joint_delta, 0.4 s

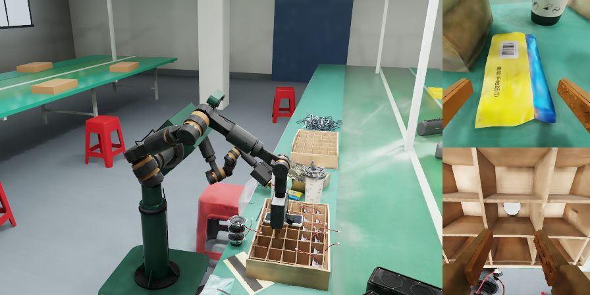R joints 76 68 103 65 -27 59 3, 682 -430 120, 0 -1 -100, -1 -100 1, 35. L joints 17 98 -34 -109 20 90 -40, 633 128 37, 79 -20 -57, -25 -97 0, 72. Base. Camera 778 -1672 897, -22 91 -34, 97 24 0

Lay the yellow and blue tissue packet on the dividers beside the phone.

R500500500500500500500499 L498503499510500496495500
